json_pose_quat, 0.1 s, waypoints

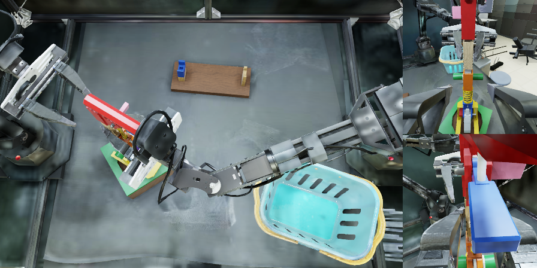R -46 173 319, 50 87 -1, 87 -50 1, 19. L -12 238 300, -49 -83 -26, -87 50 1, 52. Camera -248 -5 862, 32 2 -95, 2 -100 -2
{"right": {"position": [-0.046, 0.173, 0.319], "rotation": [0.349, -0.614, -0.357, -0.611], "gripper": 0.019}, "left": {"position": [-0.012, 0.238, 0.300], "rotation": [0.529, 0.398, -0.686, 0.301], "gripper": 0.052}}

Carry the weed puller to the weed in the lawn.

{"right": {"position": [-0.045, 0.174, 0.310], "rotation": [0.350, -0.611, -0.354, -0.616], "gripper": 0.000}, "left": {"position": [-0.011, 0.237, 0.300], "rotation": [0.528, 0.397, -0.687, 0.303]}}
